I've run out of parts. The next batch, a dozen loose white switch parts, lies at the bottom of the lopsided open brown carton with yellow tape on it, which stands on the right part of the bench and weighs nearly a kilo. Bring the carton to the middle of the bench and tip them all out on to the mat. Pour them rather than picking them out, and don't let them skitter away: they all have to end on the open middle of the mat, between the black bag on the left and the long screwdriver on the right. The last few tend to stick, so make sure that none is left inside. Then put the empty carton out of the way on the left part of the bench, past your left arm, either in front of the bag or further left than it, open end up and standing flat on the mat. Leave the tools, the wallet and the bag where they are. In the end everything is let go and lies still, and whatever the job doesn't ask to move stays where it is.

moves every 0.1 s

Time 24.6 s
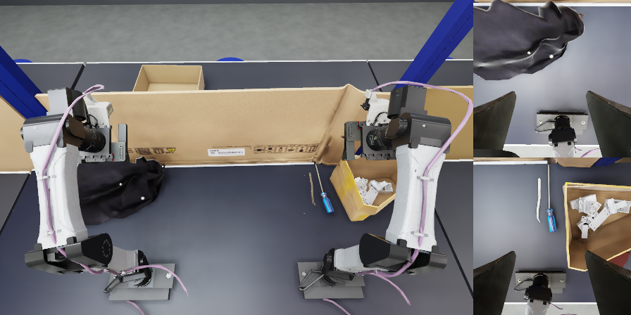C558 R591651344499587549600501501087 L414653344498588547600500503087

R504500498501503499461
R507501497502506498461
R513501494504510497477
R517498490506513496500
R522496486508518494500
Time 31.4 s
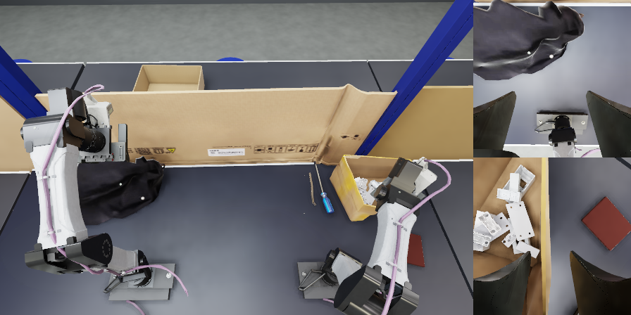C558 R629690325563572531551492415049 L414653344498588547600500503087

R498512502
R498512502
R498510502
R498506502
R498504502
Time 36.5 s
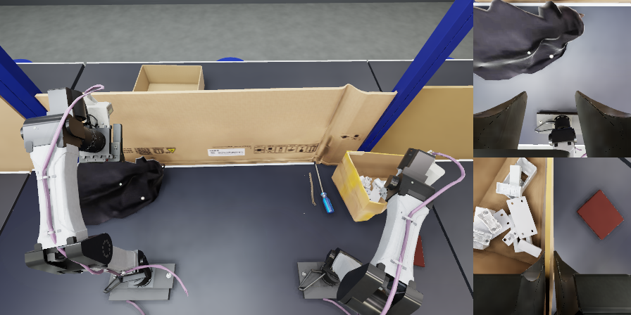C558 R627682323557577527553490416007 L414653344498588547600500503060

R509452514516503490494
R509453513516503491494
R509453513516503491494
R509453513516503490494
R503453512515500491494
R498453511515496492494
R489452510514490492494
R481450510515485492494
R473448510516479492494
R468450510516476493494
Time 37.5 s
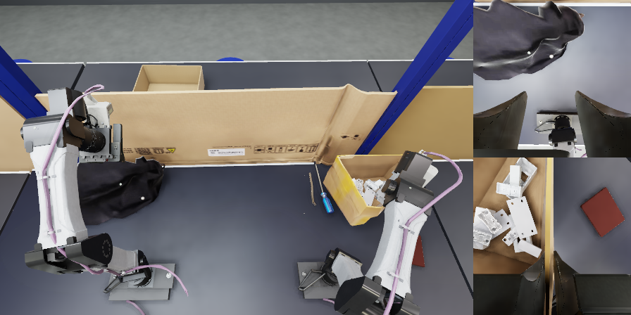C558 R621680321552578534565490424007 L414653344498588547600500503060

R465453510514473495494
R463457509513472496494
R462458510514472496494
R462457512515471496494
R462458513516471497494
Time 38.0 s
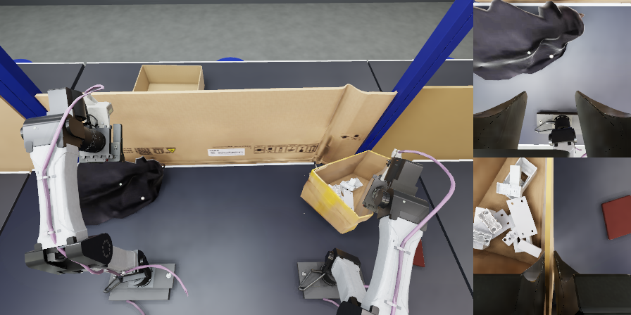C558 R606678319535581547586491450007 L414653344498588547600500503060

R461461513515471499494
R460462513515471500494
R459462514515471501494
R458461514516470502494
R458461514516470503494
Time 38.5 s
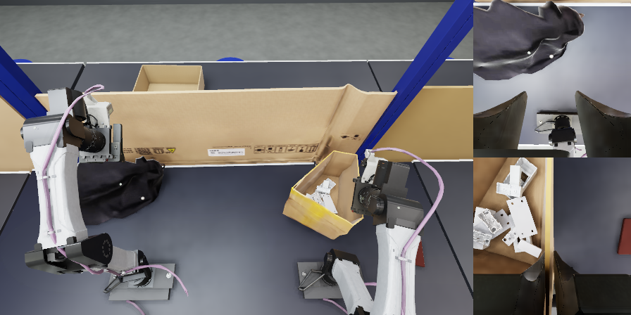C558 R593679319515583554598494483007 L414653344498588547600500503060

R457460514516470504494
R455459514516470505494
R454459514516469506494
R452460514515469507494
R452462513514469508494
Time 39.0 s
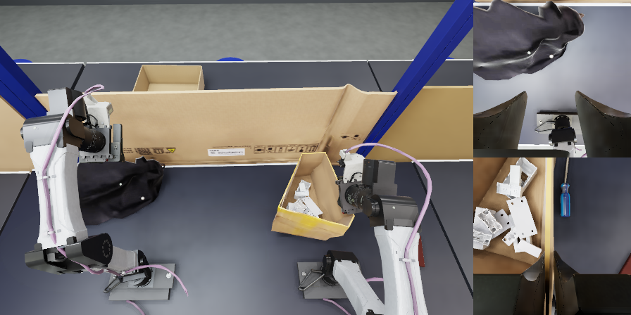C558 R581678321493583555598496517007 L414653344498588547600500503060

R451463511514469509494
R450463510513469510494
R448461510513469511494
R447461510513469513494
R446461509513468514494
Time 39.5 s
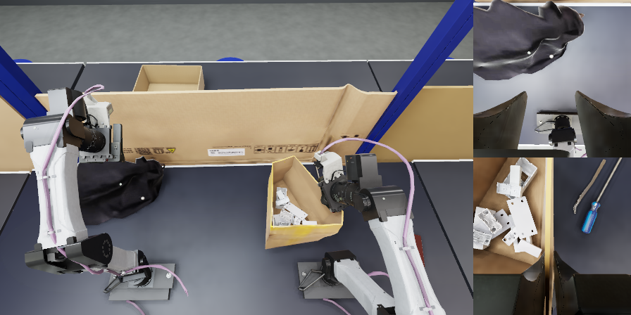C558 R568678322473584547587500549007 L414653344498588547600500503060

R446460508512468514494 L505500497500503500500
R444460506512467515494 L510500493501506499500
R443460505511467516494 L518500487501511499500
R442460503510467517494 L527498482503515498500
R441459501509467518494 L536495477505521497500
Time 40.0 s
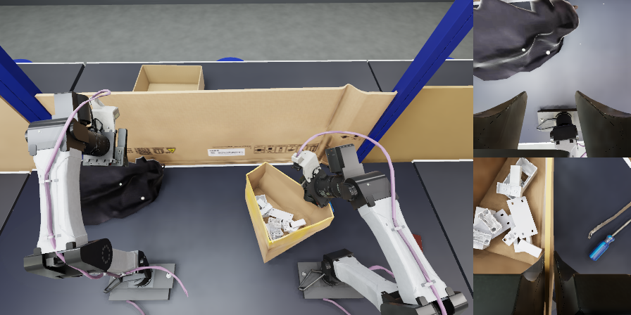C558 R554678324456583534565504576007 L418655341502589546600500495060

R441459499509467519494 L540495473505524496500
R441459498508467519494 L543496472505526496500
R441460497508467519494 L543498471504527495500
R451460496507474519494 L532499478503520496500
R451461496507474519494 L531500477503520495500
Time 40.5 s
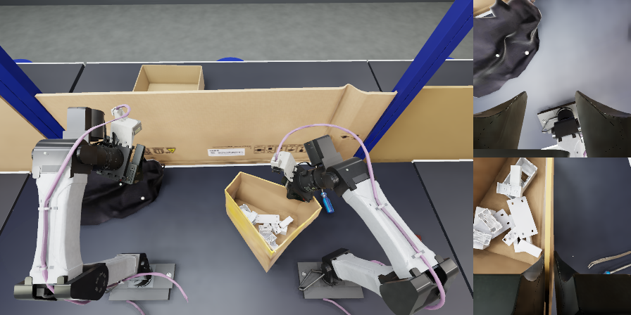C558 R542679325445582517538506592007 L432654331518586548594499467060

R448460496506472518494 L535501474503522495500
R453460495506476518494 L529500478502519496500
R451462494505475519494 L530499477503520495500
R448463494505473518494 L533501474503522495500
R441465496505469518494 L538502469503526494500
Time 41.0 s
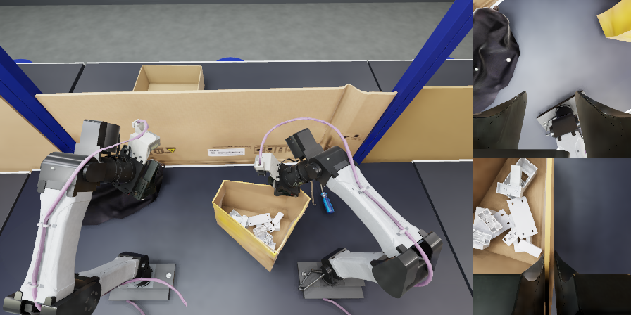C558 R531680327442581504513504599007 L443655323532585542583497444060

R440467495504467517494 L539499468504527494500
R440468493504467517494 L538499468504527493500
R440468493504467517494 L537501468504527493500
R441469491503468518494 L535502468503526493500
R443469490502469518494 L534501467503526493500
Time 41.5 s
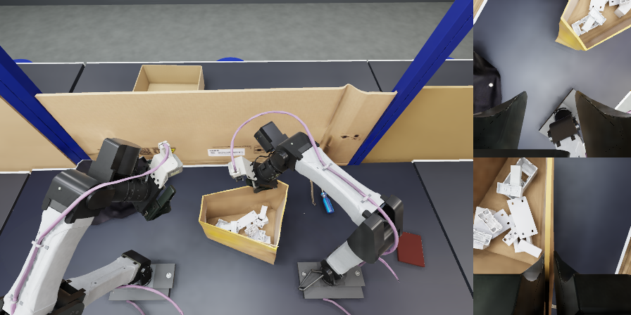C558 R517683330444582487480502598007 L456656312548581534561497421060

R448468487501472519494 L533501467502526493500
R451467486500475519494 L532501467502526494500
R458466484499480519494 L531502466502526494500
R463465483498484518494 L529502467502525494500
R470464483497489518494 L519501475501518495500
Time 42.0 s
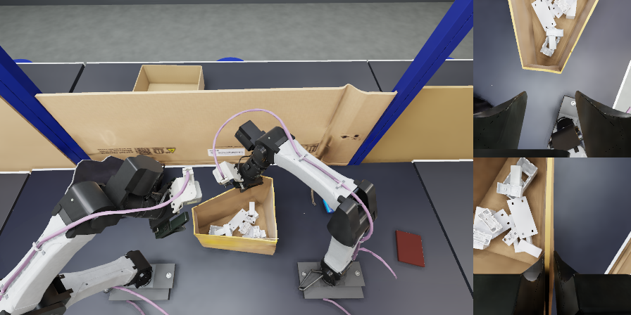C558 R506685331448581474454498589007 L470658300562577517528498404060

R475463483496492517494 L516501477500516495500
R478462483495494516494 L516500478501516495500
R478463483494495516494 L517500477501516495500
R479463483494496516494 L511499483500511496500
R479464483494496515494 L508500485500510497500
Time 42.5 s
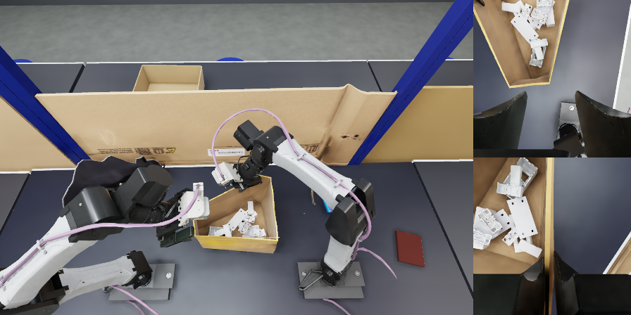C558 R505685331447581473451497587007 L475658294566575508513499401060

R479463483494497515494 L508500486500509497500
R479463483494497515494 L509500485500510497500
R480464483494497515494 L508499486500509497500
R480464483495497515494 L507499489499508497500
R480464483494497515494 L507500489499508497500
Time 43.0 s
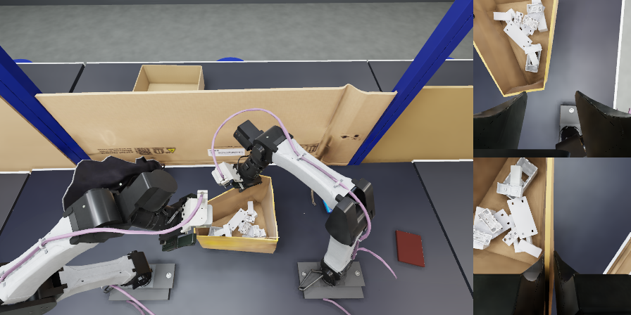C558 R505685331448581473451497587007 L478659292567574504506500400060

R480464483494497515494 L508500488499508497500
R480464483494497515494 L508501487499508497500
R480464483494497515494 L506500489499507498500
R480464483494497515494 L503500491499505498500
R480464483494497515494 L502500493499504498500
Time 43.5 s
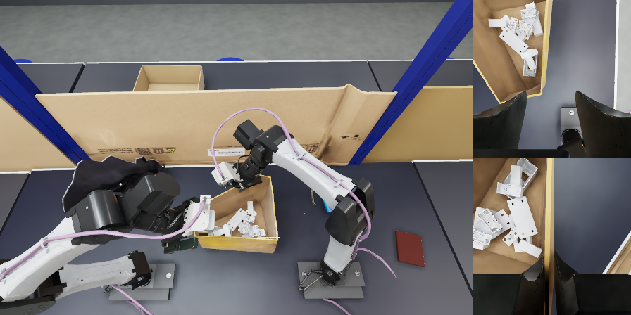C558 R505685331447581473451497587007 L480659290569573501501500400060

R480466484495497515494 L502500494499504498500
R483472484494497513494 L502499494499504498500
R488478485494498511494 L502499494499504498500
R491481488495499509494 L502499494499504498500
R492482489496499508494 L502499494499503498500
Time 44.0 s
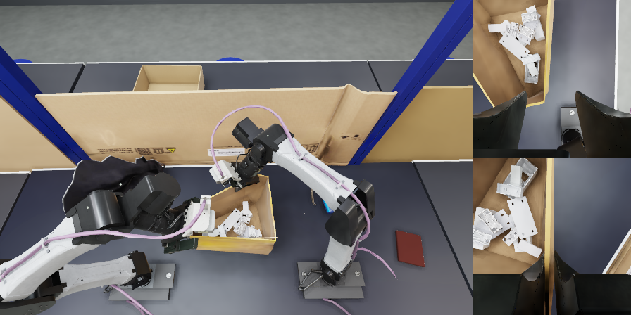C558 R502681330443577471450496586007 L480659290568573500500501400060

R492482489496499508494 L502499494499503498500
R492482489496499508494 L502499494499503498500
R492482489496499508494 L502498494499503498500
R492482490496499508494 L502499494499503498500
R492483490496499508494 L502499494499503498500
R494485491496499508494 L502499494499503498500
R495487491497499506494 L502499494499503498500
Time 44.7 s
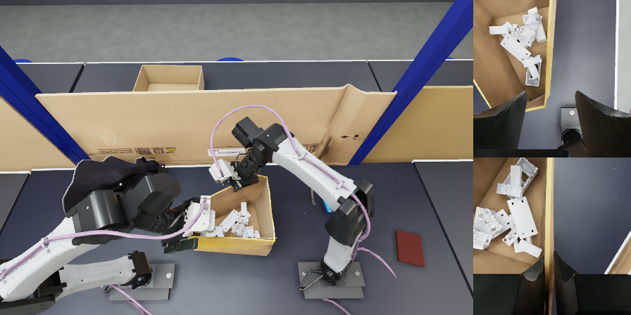C558 R501679329442576470450496587007 L480659290568573500500501400060

R496488492498499506494 L502499494499503498500
R496488493498499506494 L501499494499503499500
R497488493498499505494 L500498496
R497488492498499505494 L500498497
R497488493498499506494 L500498498
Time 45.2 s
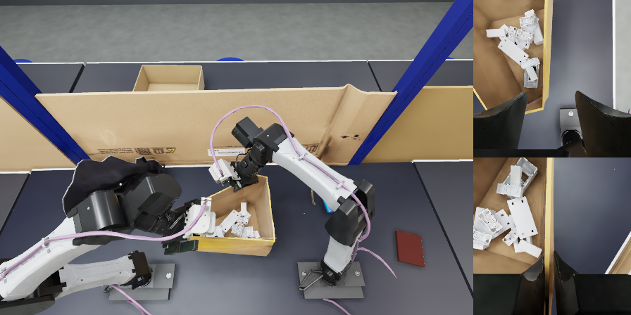C558 R501679329442575470450496587007 L480659289569572498498500400060

R497488493498499506494 L500498499
R497488493498499506494 L500498499
R497488493498499505494 L500498499
R497488493498499505494 L500498499
R497489494498499505494 L500498499
R497489494498499505494 L500498499
R497490494499499505494
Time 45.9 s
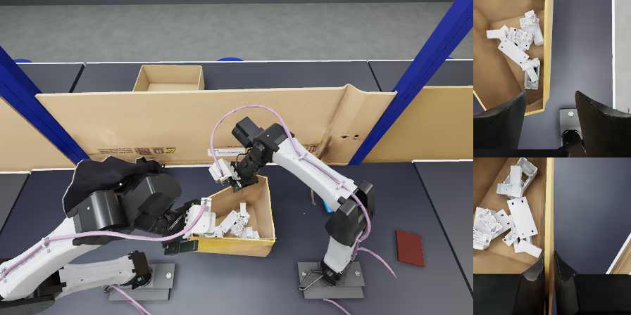C558 R500679328441574469450496587007 L480659288569572498498500400060

R498490495499499504494
R498490495499499504494
R498491495499499504494
R498491495499499504494
R498491495499499504494 L503501500500500502500
R498491495499499504494 L506504501500500505500
R498491495499499504494 L510509503501500509500
R498492495499499504494 L513514507502499513500
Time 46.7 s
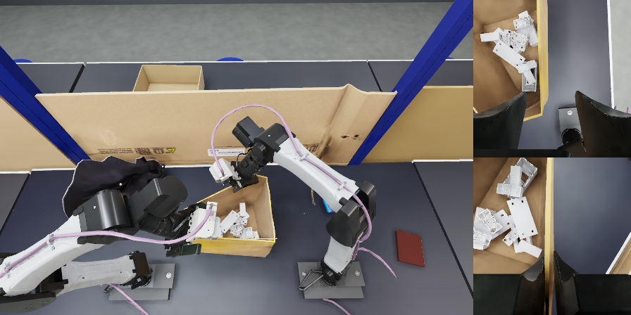C558 R500678328440574469450496586007 L482660287567574495493499400060

R498494496499499503494 L514526508502497515500
R499497498 L513533509503496515500
L508527508503495510500
L504530508503495509500
L502531507502495508500
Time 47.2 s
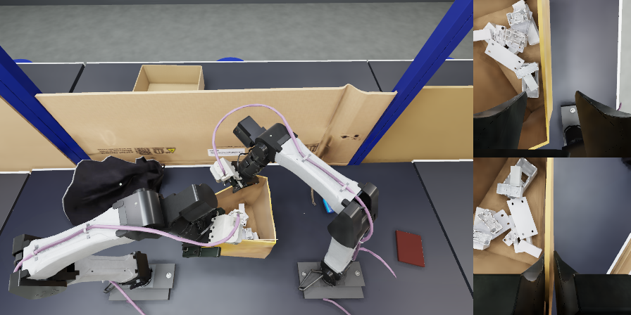C558 R500676327438572468449495586007 L488670288554584494491498400060

L502533506502496508500
L500525505502496507500
L499521505502496505500
L499520505501496504500
L498521505501496504500
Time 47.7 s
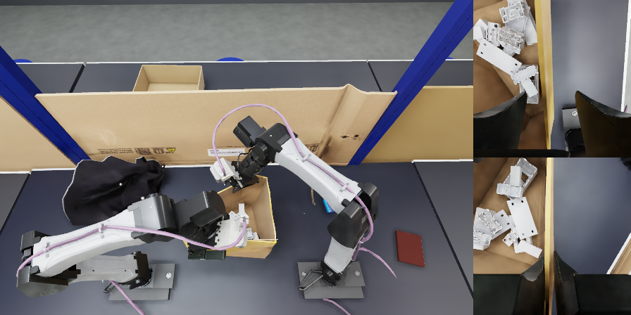C558 R500676327438572468449495586007 L489678288550586494491498400060

L498518504501496504500
L498515504501496504500
R500502501 L498515504501496503500
R500502501 L498516505502496503500
R500502501 L497517504502496503500
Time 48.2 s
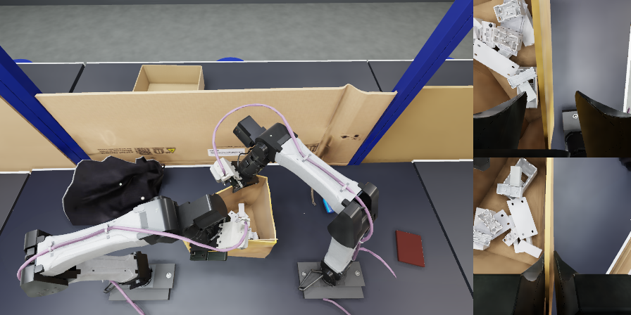C558 R500676327438572468449495586007 L489682288549587494492498400060

R500502501 L497513504501496503500
R500502501 L496510504501496503500
R500502501 L497507505501496502500
R500502501 L497507505501496502500
R500502501 L497507505501496502500
L497507505501496502500
L497507505501496502500
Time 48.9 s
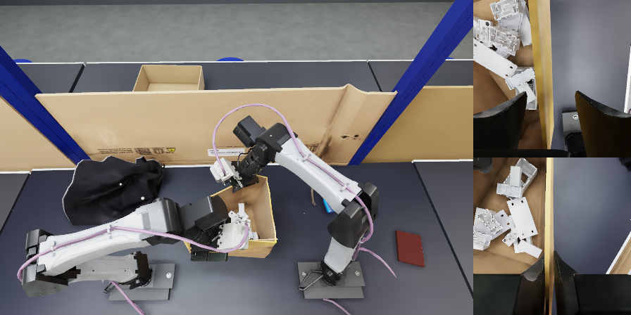C558 R500676327438572468449495586007 L489684288548587494492498400060

L497505504502497502500
L498503503502498501500
L498502503
L499501502
L499501502
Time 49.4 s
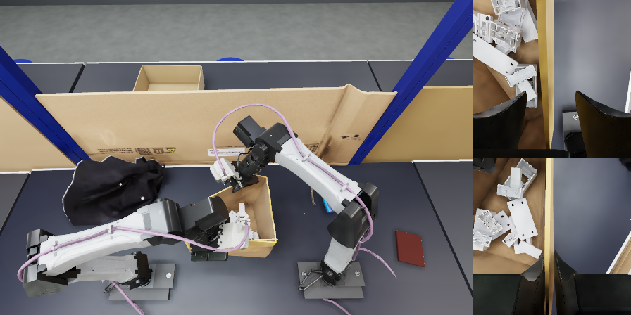C558 R500676327438572468449495586007 L488685288547588496494499400060

hold
hold
L499500501500499500460
L499499501500499500460
L500499501500500500460
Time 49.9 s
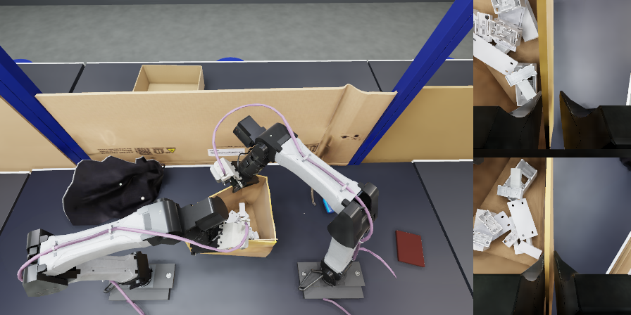C558 R500676327438572468449495586007 L488685288547588496494499400020

L500499501500500500480
L500499501500500500492
hold
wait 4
R500501500500500499540 L500493500
R500501500500501499540 L500487500
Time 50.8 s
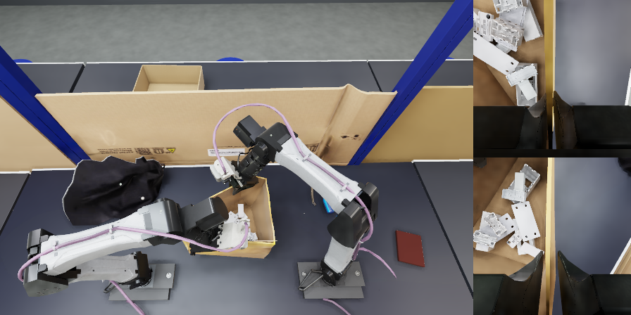C558 R498673325436568464449497586032 L486686288543590495495497400005

R507493506502500498529 L503485501
R518491513506500494500 L513478504503500491496
R524485520510501494500 L517474507505500488496
R528489526512502493500 L517474507505500488496
R527497527512502491500 L516475507505500488496
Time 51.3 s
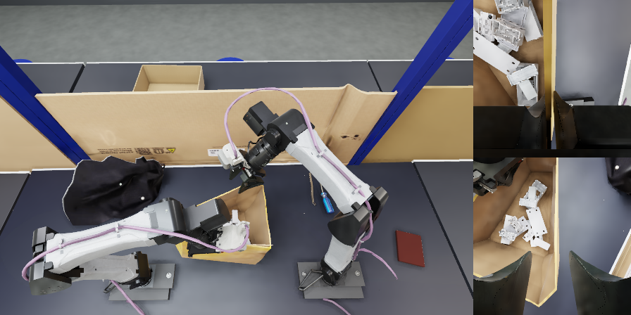C558 R502658324430561463451497587046 L484688287537592492495494400005

R531503532513506490500 L517474507505500488496
R536508538514512489500 L516474507505500488496
R538513537513513487500 L516474506505500488496
R543505529513517486500 L520473508504498486496
R547498525515520485500 L524471509504495483496
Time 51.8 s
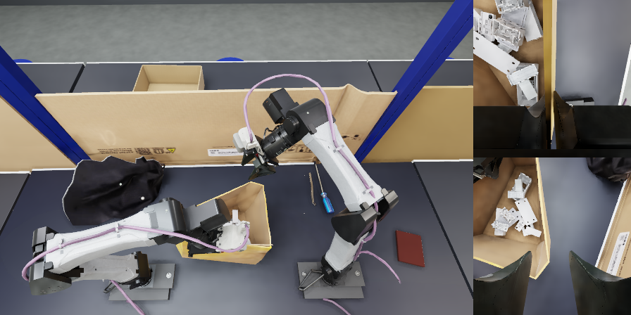C558 R510651332424561476464492593046 L485688287539592493496494400005

R543501522514518485500 L524471509504494483496
R546503521512521484500 L525468511502491481496
R548506524511525483500 L525467512501488479496
R542514524508521483500 L522468511501490481496
R546516523506523482500 L523465511501488479496
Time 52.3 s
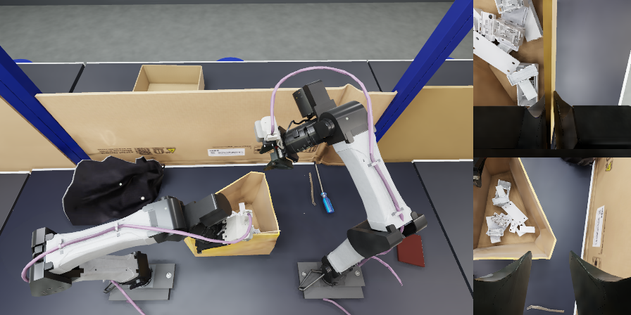C558 R520642334421561496483484597046 L491686290549587497505494400005

R550519525504526482500 L524463511500485477496
R556520528503531481500 L529458514499482472496
R559520525502533482500 L530455516499480471496
R560521523500533482500 L526454516498479472496
R560524522498534482500 L525455516497479473496
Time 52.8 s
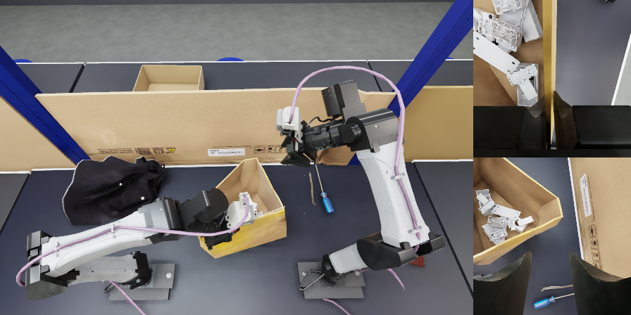C558 R534639338425563520514486598046 L501681293567574505525484405005

R560526522497534482500 L524455518497478473496
R560527521495534482500 L524453521498478473496
R561527519495534483500 L522449522498477472496
R561527516495535483500 L522447523499477471496
R561526513494535484500 L521445524499476471496
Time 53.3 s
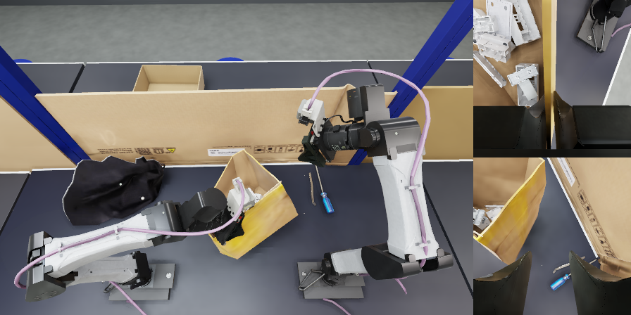C558 R548640341436566539546493589046 L510679298578560518544469416005

R561525511494535484500 L520443524499476471496
R562526510494535484500 L519442523498476470496
R562527509493535485500 L518441523498477470496
R562527506493535485500 L518441522498477470496
R562527504492535486500 L518441521498477470496
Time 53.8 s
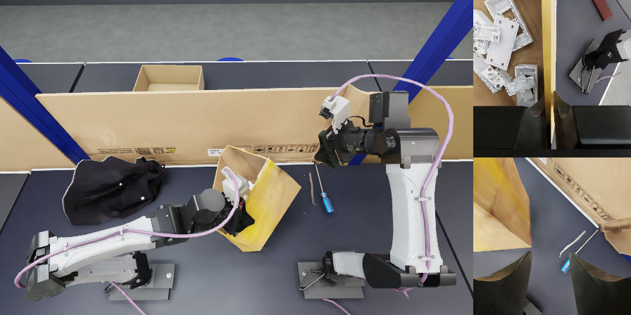C558 R562642342450569553573500568047 L517674306582545536556452433005

R561527502492536486500 L518442521497477470496
R561527501492536486500 L517444522496477470496
R560527498491535486500 L516448523495477471496
R560527497491534487500 L515449522495477471496
R556526497491531487500 L514448521494477470496
